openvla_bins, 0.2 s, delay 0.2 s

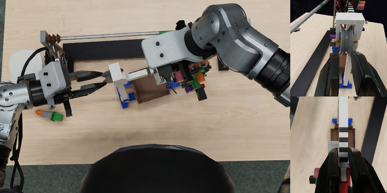R 36 -59 630, -47 29 83, -29 -94 17, 11. L -90 -32 644, 93 -22 31, 28 94 -18, 14. Camera 821, 0 -18 -98

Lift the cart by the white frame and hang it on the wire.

128 128 128 128 128 128 0 130 127 127 128 128 128 0
